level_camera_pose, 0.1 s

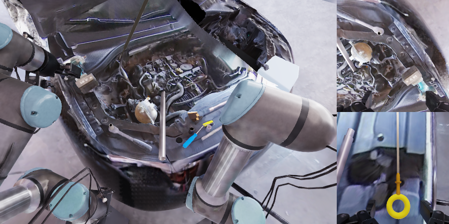R 417 899 603, 20 96 17, 64 0 -77, 75. L -353 500 501, 3 86 50, -100 0 6, 88. Camera 925, 2 82 57, 100 -2 0
R604725401520596517564500423075 L412625375503586550400500506088

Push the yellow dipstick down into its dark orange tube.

R604728401520597516564500423075
